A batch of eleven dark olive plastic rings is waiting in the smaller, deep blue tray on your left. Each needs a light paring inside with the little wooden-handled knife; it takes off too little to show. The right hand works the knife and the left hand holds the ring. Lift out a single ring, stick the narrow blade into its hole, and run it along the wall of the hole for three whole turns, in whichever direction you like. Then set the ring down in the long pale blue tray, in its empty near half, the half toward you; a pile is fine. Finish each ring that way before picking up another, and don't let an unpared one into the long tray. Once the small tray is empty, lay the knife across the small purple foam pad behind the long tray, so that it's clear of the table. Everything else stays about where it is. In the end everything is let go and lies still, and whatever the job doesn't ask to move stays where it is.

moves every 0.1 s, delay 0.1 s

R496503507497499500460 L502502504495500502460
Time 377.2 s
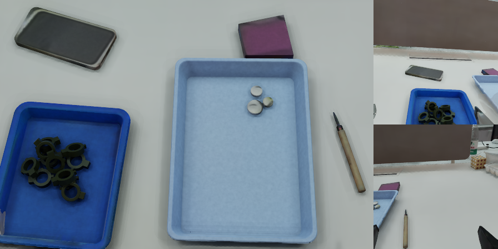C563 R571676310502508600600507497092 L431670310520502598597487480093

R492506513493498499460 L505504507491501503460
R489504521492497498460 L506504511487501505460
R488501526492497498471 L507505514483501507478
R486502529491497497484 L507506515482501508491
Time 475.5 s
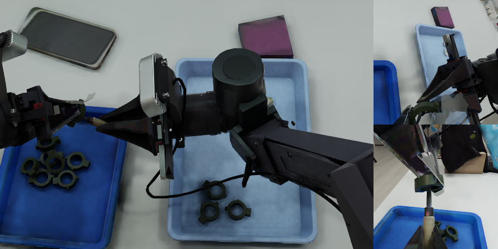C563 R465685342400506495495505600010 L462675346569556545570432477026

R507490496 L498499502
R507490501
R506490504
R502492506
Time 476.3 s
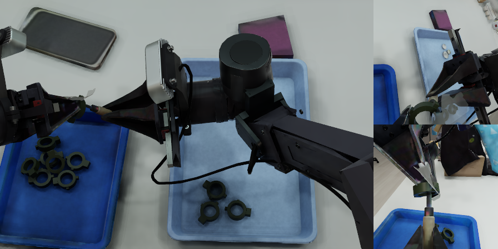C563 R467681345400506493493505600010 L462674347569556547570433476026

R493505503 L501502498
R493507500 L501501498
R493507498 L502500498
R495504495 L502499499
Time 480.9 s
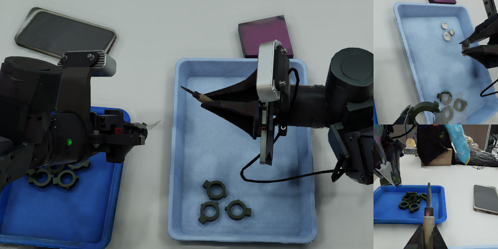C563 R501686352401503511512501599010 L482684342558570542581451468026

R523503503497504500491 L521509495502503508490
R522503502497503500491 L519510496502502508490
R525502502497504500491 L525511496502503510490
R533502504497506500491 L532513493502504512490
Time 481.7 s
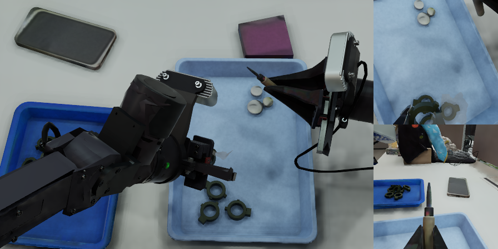C563 R522685357403502525525501597010 L503693337545581539586473457026

R522504503496504501491 L520511493502503509490
R515504500497502501491 L512517497502502509490
R512505499496501500491 L510522500502502510490
R515506501496502500491 L509526500502502510490
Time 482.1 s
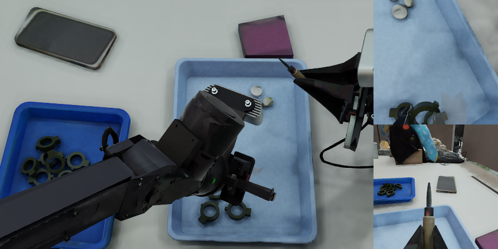C563 R531684360405501530530500595010 L512700335537585538586484452026

R513506501495502501491 L510520496502503508490
R507504500496501501491 L506510500502502505490
R502505499497500501491 L501508502502501503490
R499506498496500500491 L499509503
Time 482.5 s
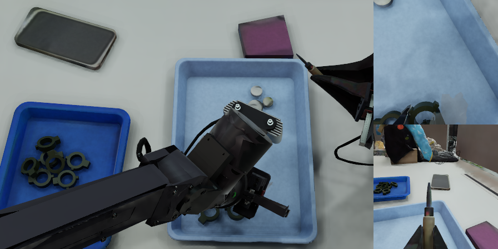C563 R536684361406501533533501594010 L515707333531587538586492449026

R499506498496500500491 L499510502
R499506498496500500491 L499510501501500502490
R499505498496500501491 L499508502
R499503499 L499507502
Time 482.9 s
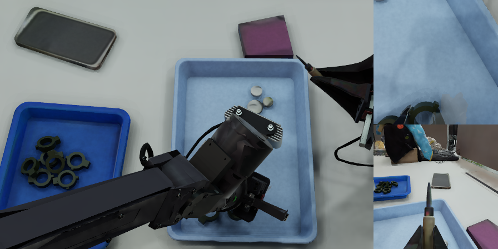C563 R536685360406502533533502594010 L515711333530588538586493449026

R499502499 L500507502
R499502500 L500507501
R500502500 L499504501
L499502501
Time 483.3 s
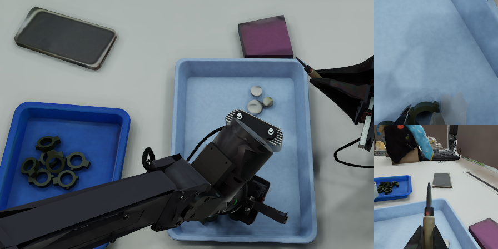C563 R536685360406502533533504594010 L515714333529588538585494449026

hold
hold
hold
L499500501501499501514
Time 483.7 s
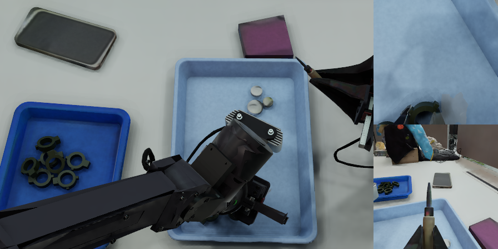C563 R536685360406502533533504594010 L515714334530588538586494449026

L499500501501500501511
L500500500501500501508
hold
hold
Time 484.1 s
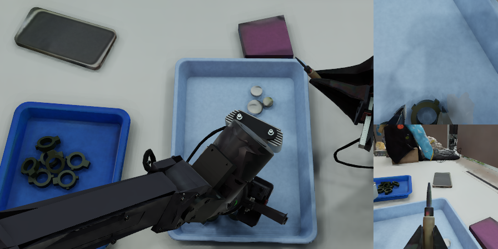C563 R536686360406502533533504594010 L515714334529587539586495449036

hold
L498486501
L496472502499500500500
L484470505496498500500
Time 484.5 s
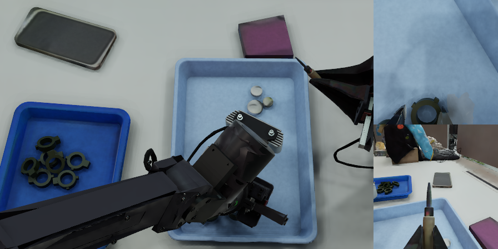C563 R536686360406502533533504594010 L515712334528588539586496449036

L472475508494497500500
L465484507491498501500
L463490508491498501500
L464494508492498500500
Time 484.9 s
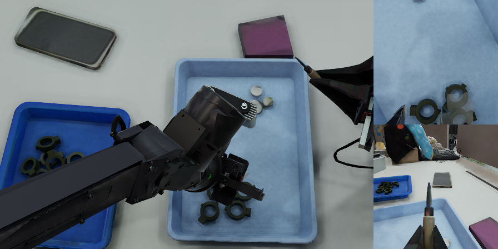C563 R536686360406502533533504594010 L504705337526591533588492453036

L465496507492499500500
L477498502494500500500
L476498502494500500500
L472497504493499499500
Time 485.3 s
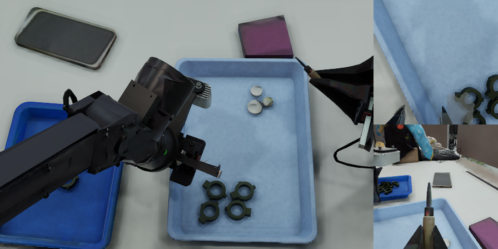C563 R536686360406502533533504594010 L492704340524593527589490456036

L464497507492498500500
L474497505494499500500
L477496503494500499500
L474497503492500499500
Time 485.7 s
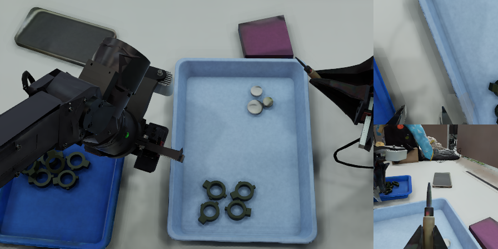C563 R536686360406502533533504594010 L480704343522595520591487460036

L466498507491498500500
L475500504494498500500
L477500501493500500500
L474499503492500499500
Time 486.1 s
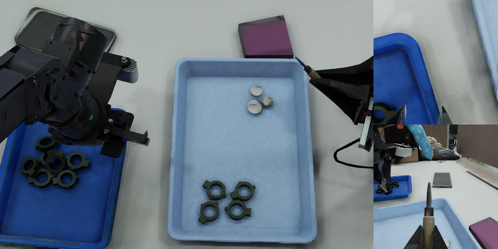C563 R536686360406502533533504594010 L469703346522597514592485465036

L466500506491498499500
L474500503493498500500
L477500501493500500500
L477499502493500499500
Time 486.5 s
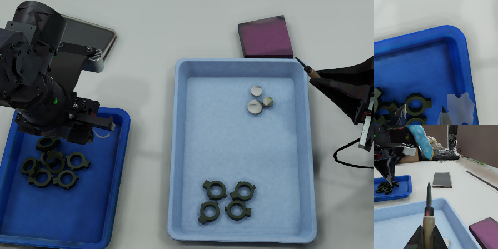C563 R536686360406502533533504594010 L457704349521598507593482469036

L475499503492499499500
L476499502493499499500
L487499498495500499500
L491499498495500499500
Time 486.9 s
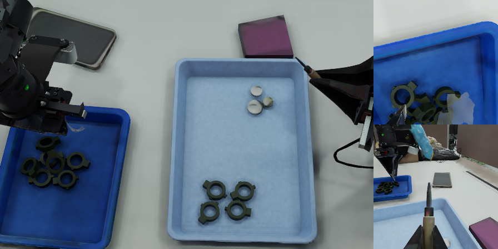C563 R536686360406502533533504594010 L447704351520598501594481472036

L492499499496500498500
L492499498496500498500
L491499498496499499500
L494498499497500499500
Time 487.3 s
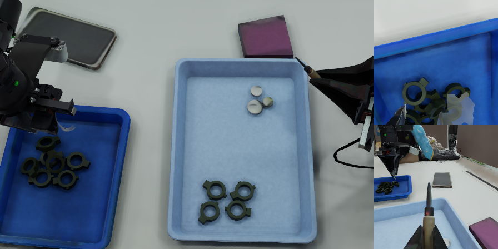C563 R536686360406502533533504594010 L444704352520598498594480473036

L495498498497500499500
L494498498497499499500
L494499498497499499500
L497499498497500498500
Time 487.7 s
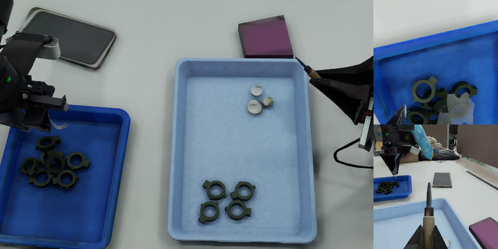C563 R536686360406502533533504594010 L442704353520598496594480474036

L500499497
L501498496
L502498496
L502498497
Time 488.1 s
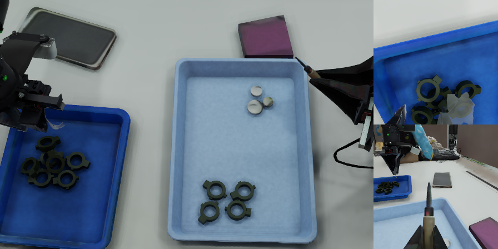C563 R536686360406502533533504594010 L441704353520598495594479474036

L502498497
L501499498
hold
hold
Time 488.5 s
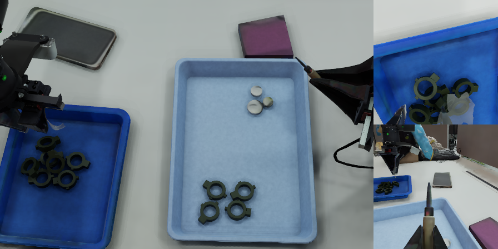C563 R536686360406502533533504594010 L441704352521597494594478474036

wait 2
L500503500500501500500
L500506500500503499500
L500506501501503499500
L500507501501503499500
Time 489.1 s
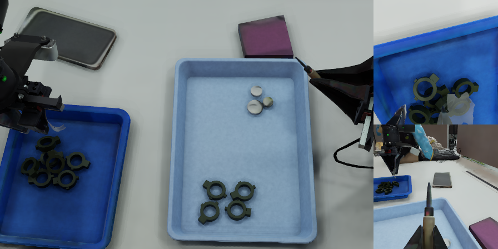C563 R536686360406502533533504594010 L441705352522597493593477472036

L501507501501503498500
L501506501500503498500
L501507501500503499500
L501508501501504499500
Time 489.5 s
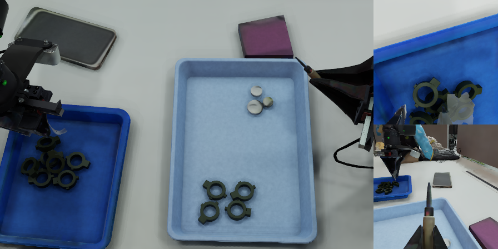C563 R536686360406502533533504594010 L441707352524597492592475469036

L501506501501503499500
L501506501
L501507500
L501507500
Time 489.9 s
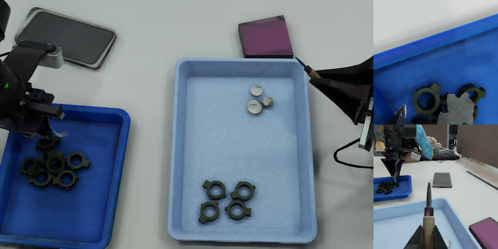C563 R536686360406502533533504594010 L442709352524597492591475466036

L502507500
L503508501
L502507501
L502507500
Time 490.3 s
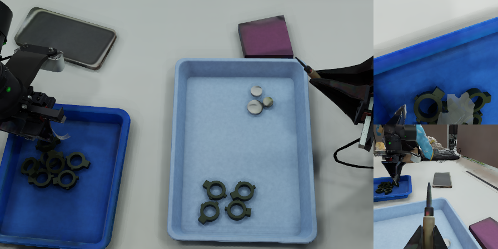C563 R536686360406502533533504594010 L442711352524597492591475466036

L503507499
L503506500
L502504501
L501502500
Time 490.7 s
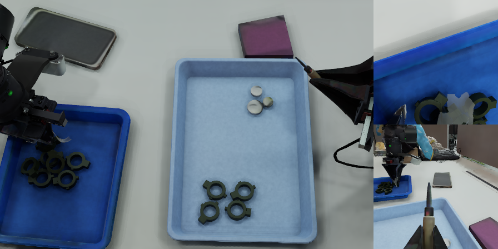C563 R536686360406502533533504594010 L442713352524597492591475466036

hold
hold
hold
hold
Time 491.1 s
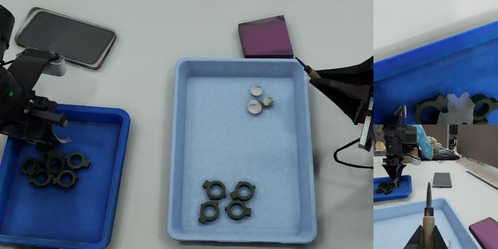C563 R536686360406502533533504594010 L442714352524597492591475466036

hold
hold
hold
L500499500500501499464
L500499500500501499464
